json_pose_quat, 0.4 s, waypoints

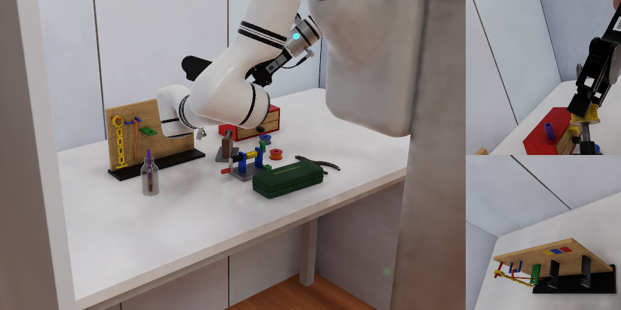R 402 9 188, 42 65 -63, 17 -74 -65, 32. L 395 48 144, 55 -79 -28, -83 -48 -27, 16. Camera -631 852 578, 72 -57 -39, -62 -78 0
{"right": {"position": [0.402, 0.009, 0.188], "rotation": [0.361, -0.904, -0.002, -0.231], "gripper": 0.032}, "left": {"position": [0.395, 0.048, 0.144], "rotation": [0.201, 0.650, -0.466, 0.566], "gripper": 0.016}}

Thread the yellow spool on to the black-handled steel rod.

{"right": {"position": [0.401, 0.016, 0.178], "rotation": [0.360, -0.904, -0.003, -0.231], "gripper": 0.000}, "left": {"gripper": 0.000}}
